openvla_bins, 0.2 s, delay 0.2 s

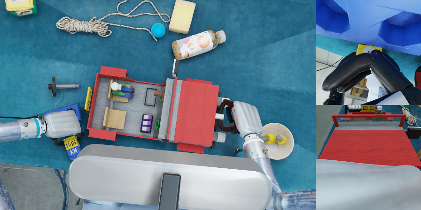R 185 36 1000, -86 -3 52, 14 -97 17, 16, tips -28 100 106, -50 114 131, -53 87 95, -55 85 65, -70 83 53. L -288 120 1090, 7 78 63, 92 -29 25, 40, tips 23 97 120, 45 125 139, 38 76 82, 48 74 63, 62 70 51. Camera 1112, 0 -17 -99

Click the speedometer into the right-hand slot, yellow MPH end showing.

128 128 128 128 128 128 0 128 128 128 128 128 128 128 128 128 128 128 128 128 128 128 128 127 127 128 128 128 0 128 128 128 128 128 128 128 128 128 128 128 128 128 128 128
